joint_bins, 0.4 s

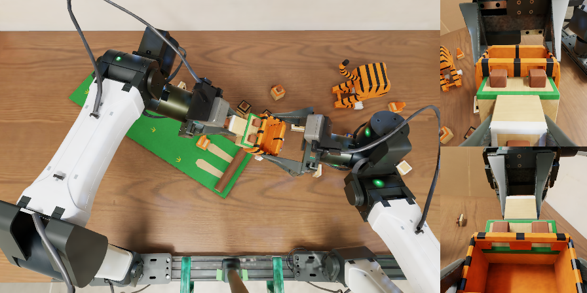R joints 7 63 33 18 -70 -20, 254 -70 290, 26 96 -7, 96 -24 16, 78. L joints -18 98 92 -72 66 90, 275 6 300, -19 -89 -41, -94 29 -19, 31. Camera 65 33 784, 33 -1 -95, -1 -100 0

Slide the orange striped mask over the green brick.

141 132 130 130 140 135 103 128 125 129 131 132 127 0
